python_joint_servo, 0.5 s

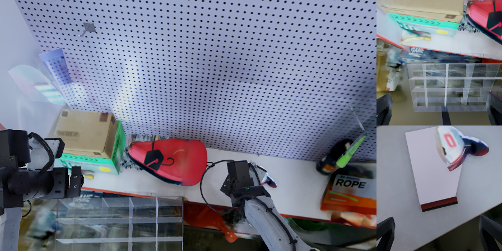R joints 7 86 50 -29 21 37, 336 -248 77, 43 -30 -85, -57 -82 1, 94. L joints 14 78 99 -84 7 11, 278 276 307, 46 -1 -89, 2 -100 2, 98. Camera 17 -12 886, 60 -5 -80, -3 -100 4
right.servo_j([0.123, 1.508, 0.875, -0.513, 0.363, 0.651])
right.gripper.move(0.094)
left.servo_j([0.244, 1.362, 1.729, -1.472, 0.121, 0.188])
left.gripper.move(0.098)

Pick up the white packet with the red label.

right.servo_j([0.087, 1.619, 0.822, -0.322, 0.353, 0.611])
